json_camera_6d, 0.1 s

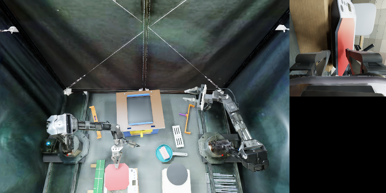R 242 -7 1049, -87 -7 49, 31 -84 43, 40. L -159 399 1024, 9 100 -4, 4 -4 -100, 30. Camera 1238, 2 -45 -90
{"right": {"position": [0.242, -0.007, 1.049], "rotation": [-0.381, -0.531, -0.757, 0.314, -0.844, 0.434], "gripper": 0.040}, "left": {"position": [-0.159, 0.399, 1.024], "rotation": [0.995, -0.088, 0.043, 0.039, -0.043, -0.998], "gripper": 0.030}}

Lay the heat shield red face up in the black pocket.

{"right": {"position": [0.242, -0.007, 1.049], "rotation": [-0.381, -0.531, -0.757, 0.314, -0.844, 0.434], "gripper": 0.040}, "left": {"position": [-0.162, 0.399, 1.022], "rotation": [0.996, -0.073, 0.052, 0.048, -0.047, -0.998], "gripper": 0.031}}
